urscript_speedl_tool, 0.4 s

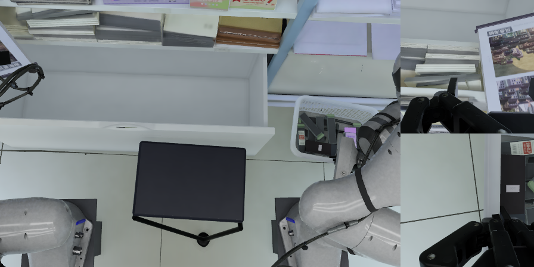R 498 1331 228, -27 94 19, 17 -15 97, 6. L -433 779 347, 0 88 47, -100 1 -3, 89. Camera 1453, 3 97 23, 100 -3 0

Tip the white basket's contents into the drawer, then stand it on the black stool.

speedl(in_tool([0.001, 0.002, -0.001, 0.00, 0.01, -0.01]), a=5) # right
rq_move(255) # right
speedl(in_tool([0.000, 0.000, 0.000, 0.00, 0.00, 0.00]), a=5) # left
rq_move(0) # left
